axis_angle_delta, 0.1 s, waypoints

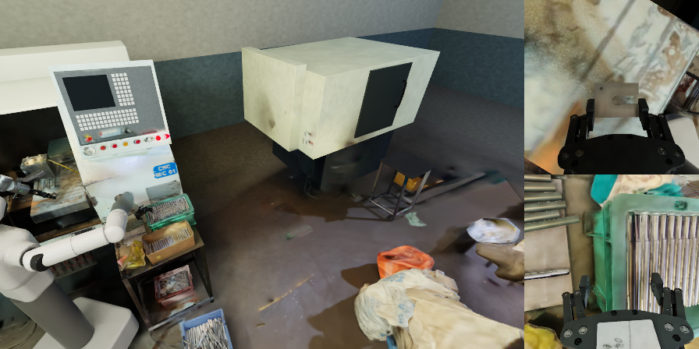R 577 -257 149, 49 0 -87, 66 -65 37, 69. L 430 259 323, 59 -13 -80, -21 -98 0, 50. Camera -393 -1307 1383, 77 21 -60, 26 -97 0

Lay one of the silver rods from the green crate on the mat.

right position: 0.0 0.0 0.0; rotation: 0.57 0.79 0.22 0.1; gripper: 6.9
left position: -2.0 -0.3 -3.4; rotation: 0.26 0.94 0.24 3.8; gripper: 0.7
